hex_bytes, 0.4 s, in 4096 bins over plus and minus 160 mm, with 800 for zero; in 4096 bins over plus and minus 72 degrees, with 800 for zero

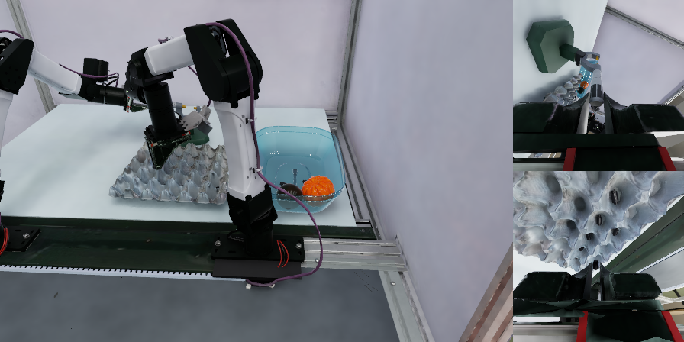R -244 464 751, 7 100 3, 47 0 -88, 12. L -322 421 1042, 93 26 25, 17 -93 34, 24. Camera 565, 0 55 84, 100 0 0

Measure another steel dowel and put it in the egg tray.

7B78568848027FC806FFF7F27FA7F88047FD7FFFFF
